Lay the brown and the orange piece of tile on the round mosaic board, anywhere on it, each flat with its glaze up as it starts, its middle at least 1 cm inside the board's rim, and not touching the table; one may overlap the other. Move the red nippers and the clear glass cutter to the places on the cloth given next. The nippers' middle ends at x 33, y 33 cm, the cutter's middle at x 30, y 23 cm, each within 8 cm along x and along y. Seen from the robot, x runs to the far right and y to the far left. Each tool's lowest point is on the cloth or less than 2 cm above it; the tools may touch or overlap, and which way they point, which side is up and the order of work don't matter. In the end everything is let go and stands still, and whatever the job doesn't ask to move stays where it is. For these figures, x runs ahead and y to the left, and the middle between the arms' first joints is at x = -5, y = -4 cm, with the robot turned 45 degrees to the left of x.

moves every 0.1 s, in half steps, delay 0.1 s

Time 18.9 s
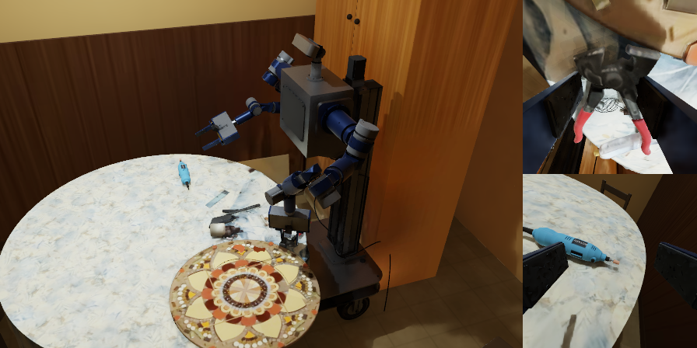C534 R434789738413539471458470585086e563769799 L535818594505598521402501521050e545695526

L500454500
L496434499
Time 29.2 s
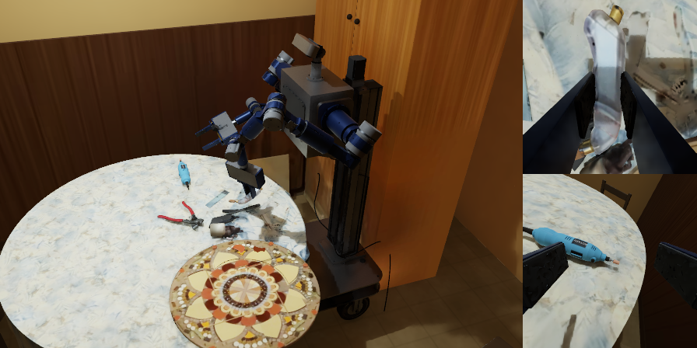C534 R434789738413539471458470585086e563769799 L494798645514597522583500444022e519671593

L393502551501458498490
L393504551501458498490
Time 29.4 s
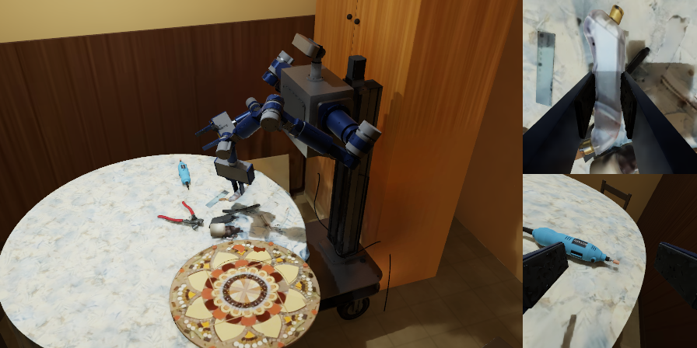C534 R434789738413539471458470585086e563769799 L482798650511597524591500458022e517676599

L393504551500458500490
L412526545500466500490
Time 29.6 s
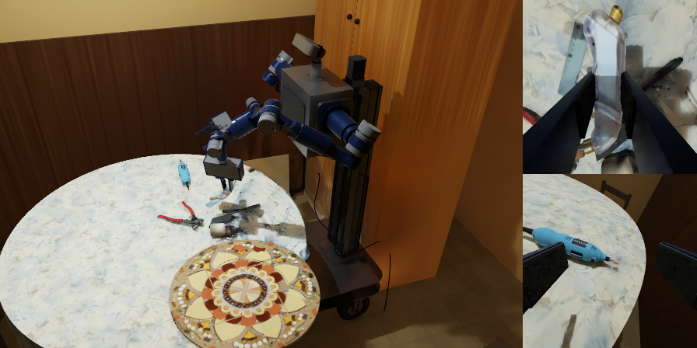C534 R434789738413539471458470585086e563769799 L470798655507597525597500474022e515683605

L429546538500472500490
L462566523501484498490
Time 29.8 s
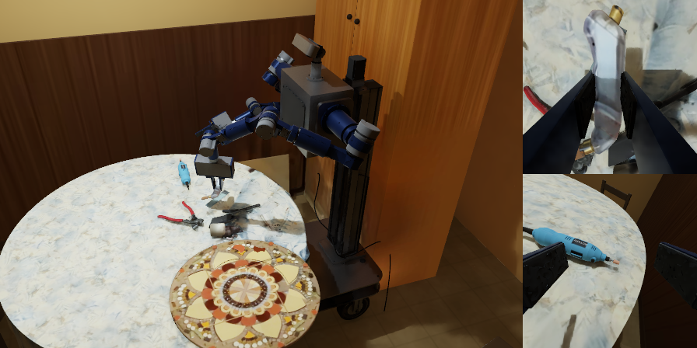C534 R434789738413539471458470585086e563769799 L460801659503597526599501487022e514693610

L495582509
L506570502
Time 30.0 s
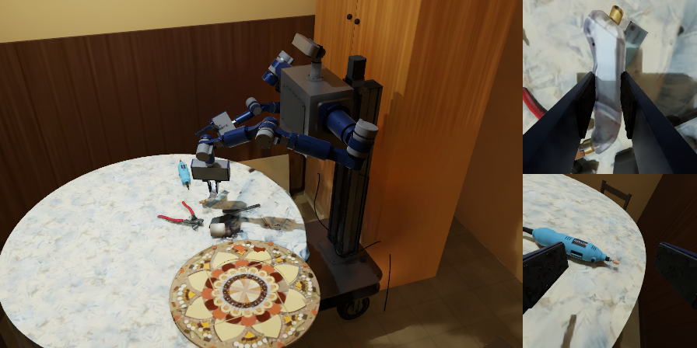C534 R434789738413539471458470585086e563769799 L457808661502596526600500491022e514704612

L504546501
L504528501
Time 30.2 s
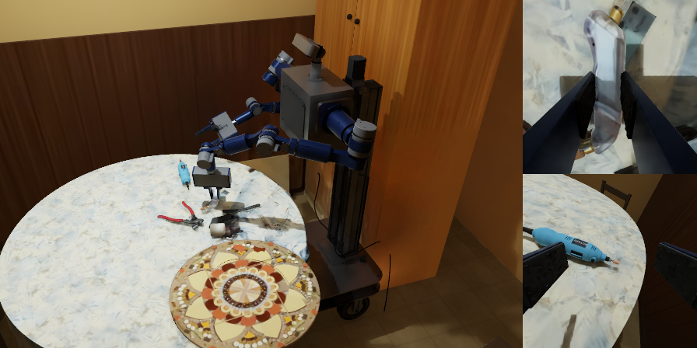C534 R434789738413539471458470585086e563769799 L457815661503597526600499491022e514711613

L502514501
L500504500500500500521
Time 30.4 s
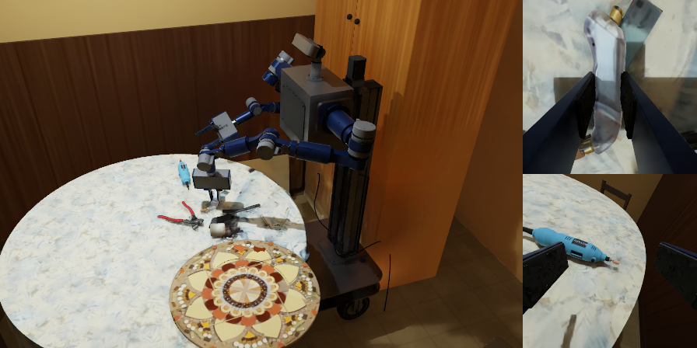C534 R434789738413539471458470585086e563769799 L457817661503596526600500491022e515714613

L500500500500500500521
L500500500500500500511
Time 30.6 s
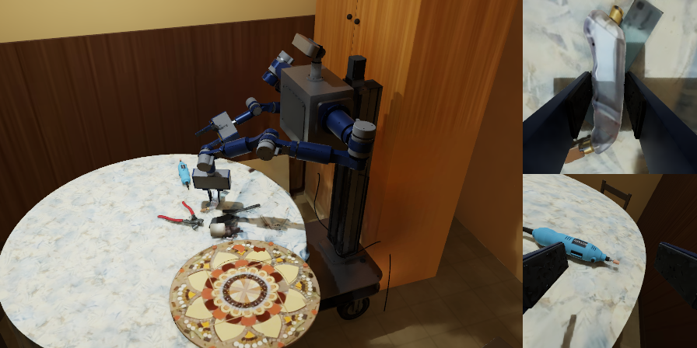C534 R434789738413539471458470585086e563769799 L457817662503596526600499491036e515714613

hold
hold
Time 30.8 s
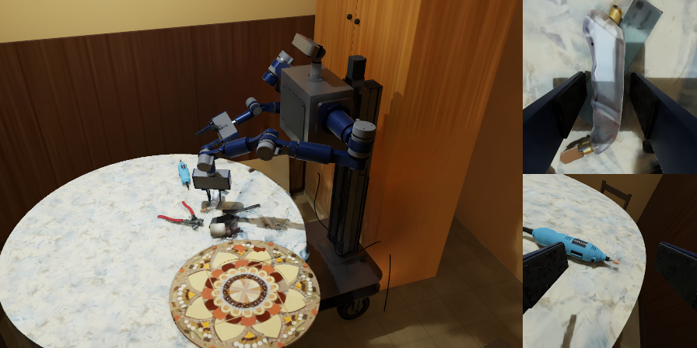C534 R434789738413539471458470585086e563769799 L457817662503596526600499491042e515714613

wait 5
L500476500
L500454500
L505430491
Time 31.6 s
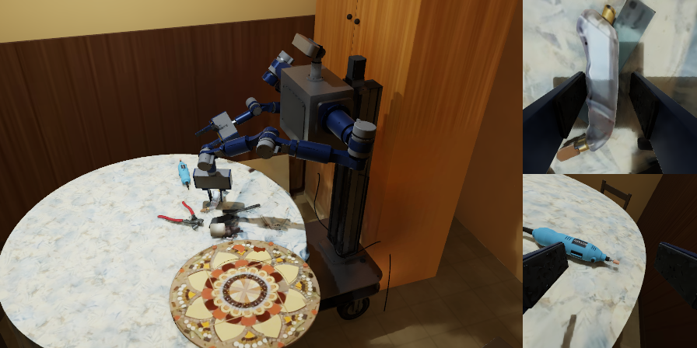C534 R434789738413539471458470585086e563769799 L458815662504597526600499491042e514710613

L516416485
L521412476
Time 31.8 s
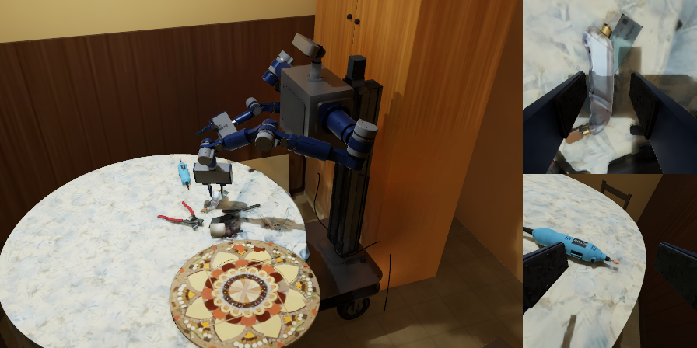C534 R434789738413539471458470585086e563769799 L460808661504596526600498491042e514701611

L527416471
L521432476
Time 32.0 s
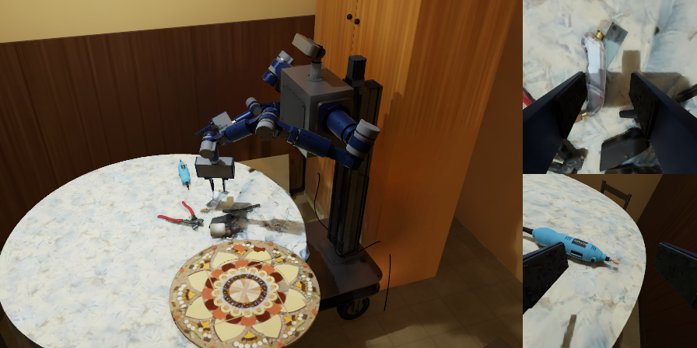C534 R434789738413539471458470585086e563769799 L463799658504596526600498491042e515689608

L515450482
L510476491
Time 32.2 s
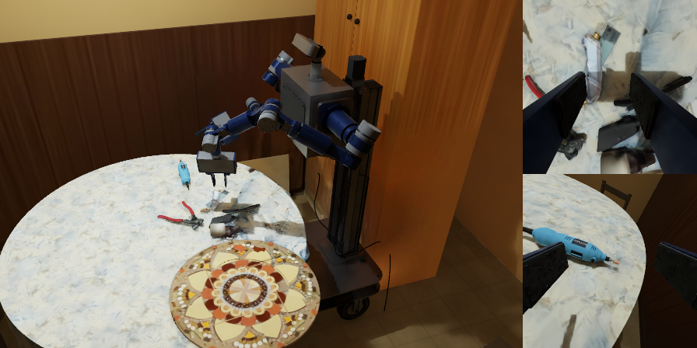C534 R434789738413539471458470585086e563769799 L465792656503597526600499491042e516681606

L501492496
hold
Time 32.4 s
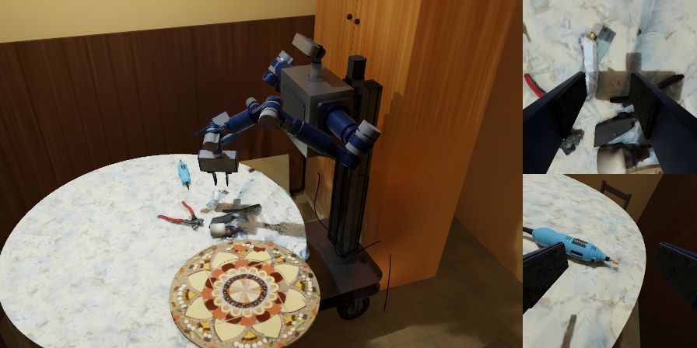C534 R434789738413539471458470585086e563769799 L466791655504597526600499491042e517678605

hold
hold
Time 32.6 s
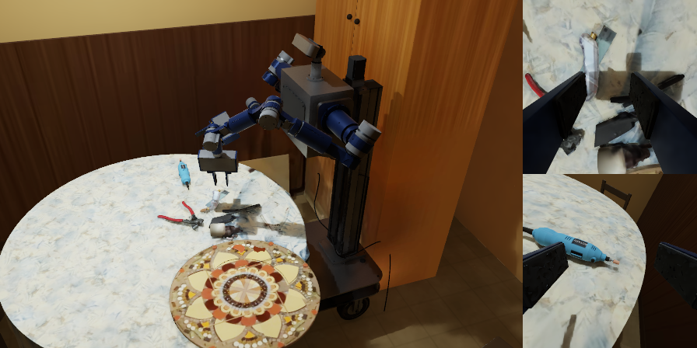C534 R434789738413539471458470585086e563769799 L466791655503597526600499491042e517678605

hold
hold
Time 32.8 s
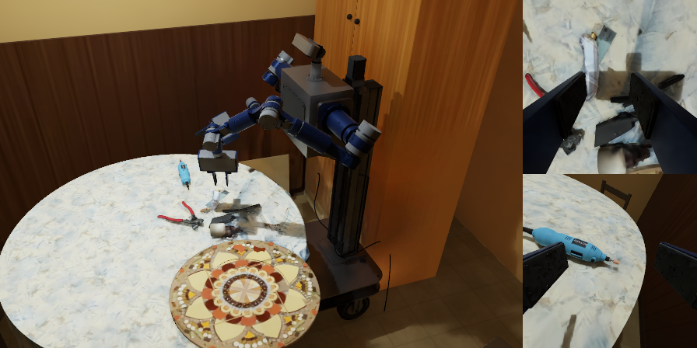C534 R434789738413539471458470585086e563769799 L466791655503597526600499491042e517678605

hold
hold
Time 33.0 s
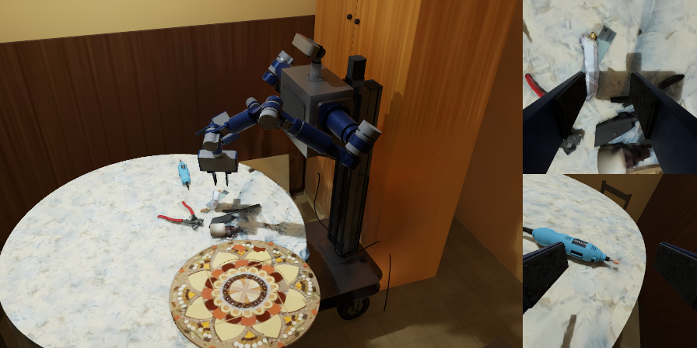C534 R434789738413539471458470585086e563769799 L466791655503597526600499491042e517678605

hold
hold
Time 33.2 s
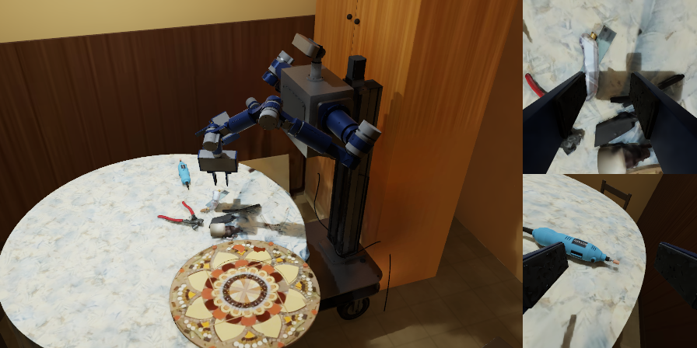C534 R434789738413539471458470585086e563769799 L466791655503597526600499491042e517678605

hold
hold
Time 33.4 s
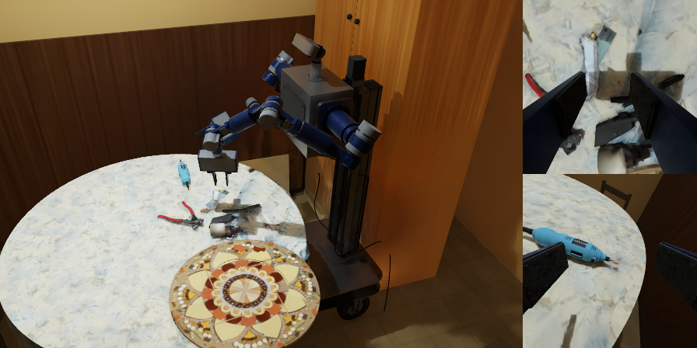C534 R434789738413539471458470585086e563769799 L466791655503597526600499491042e517678605

hold
hold
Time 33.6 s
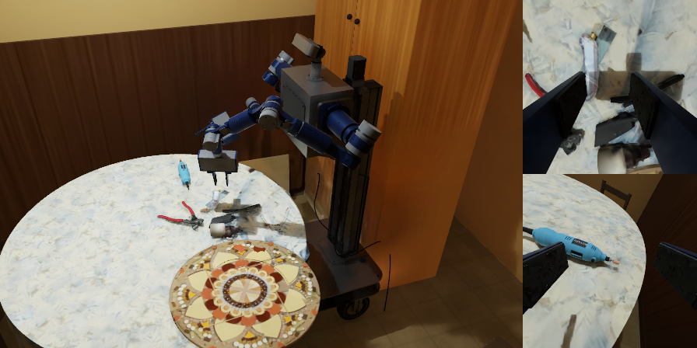C534 R434789738413539471458470585086e563769799 L466791655503597526600499491042e517678605

done
